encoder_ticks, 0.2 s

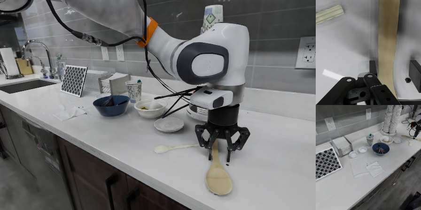R joints -30 38 -9 -90 7 128 116, 555 -424 14, -1 1 -100, 40 -92 -1, 45. Camera 114 -554 339, 74 57 -35, 59 -80 -5
1708,2480,1944,1024,2126,3504,3370,45

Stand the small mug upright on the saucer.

1709,2468,1942,1026,2123,3492,3371,44
